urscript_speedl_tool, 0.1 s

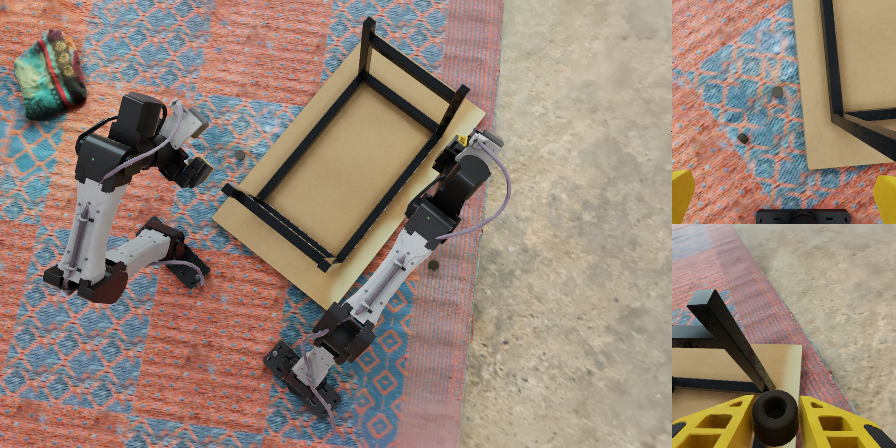R 273 1081 356, 38 48 79, 84 17 -51, 23. L -294 1069 344, 33 89 32, 72 -2 -70, 94. Camera 1366, 0 98 18, 100 0 0

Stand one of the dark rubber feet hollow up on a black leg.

speedl(in_tool([0.088, -0.074, 0.061, 0.15, 0.38, -0.40]), a=5) # right
rq_move(226) # right
speedl(in_tool([0.000, 0.000, 0.000, 0.00, 0.00, 0.00]), a=5) # left
rq_move(0) # left
